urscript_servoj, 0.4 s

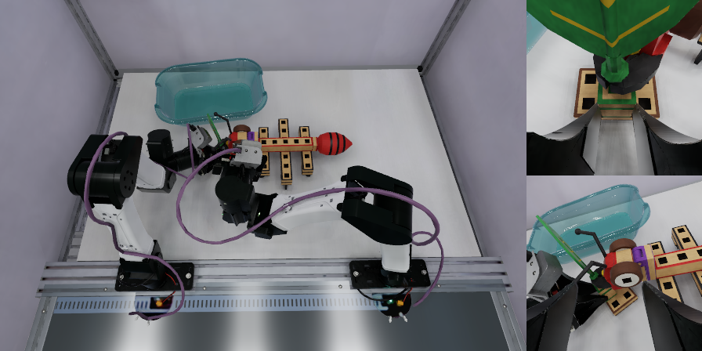R joints 75 111 63 45 76 17, 272 87 194, 100 -1 -2, -1 -97 -25, 63. L joints -4 107 30 52 53 21, 357 154 40, 49 -83 -26, -86 -51 0, 31. Camera -165 17 872, 48 0 -88, -1 -100 -1
servoj([1.3072, 1.9437, 1.1058, 0.7803, 1.3262, 0.3044]) # right
rq_move(68) # right
servoj([-0.0681, 1.8749, 0.5227, 0.9015, 0.9217, 0.3752]) # left
rq_move(163) # left

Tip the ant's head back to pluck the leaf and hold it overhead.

servoj([1.3099, 2.0866, 0.9932, 1.1090, 1.3160, 0.3216]) # right
rq_move(65) # right
servoj([-0.0676, 1.8747, 0.5136, 0.8995, 0.9183, 0.3877]) # left
rq_move(204) # left
